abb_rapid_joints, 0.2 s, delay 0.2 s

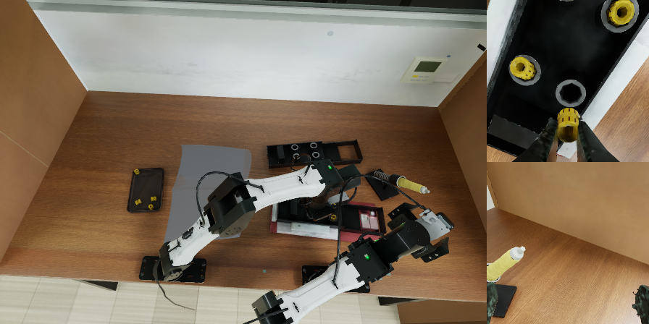R joints -61 11 21 -23 -1 0, 115 -443 246, 49 -84 -21, -86 -50 0, 93. L joints -67 129 117 -72 -1 0, 188 -175 113, 5 -9 -99, -91 -41 -1, 15. Camera -145 38 925, 52 1 -85, 5 -100 2
T_ROB_R: MoveAbsJ [-60.7,11.2,21.3,-22.7,-0.7,0.1], vmax, fine, tool0;
T_ROB_R: g_MoveTo 93.3;
T_ROB_L: MoveAbsJ [-66.8,129.3,117.3,-72.3,-0.6,-0.2], vmax, fine, tool0;
T_ROB_L: g_MoveTo 14.7;

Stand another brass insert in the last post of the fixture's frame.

T_ROB_R: g_MoveTo 93.5;
T_ROB_L: MoveAbsJ [-66.8,129.2,115.7,-71.4,-0.3,-0.2], vmax, fine, tool0;
T_ROB_L: g_MoveTo 0.0;
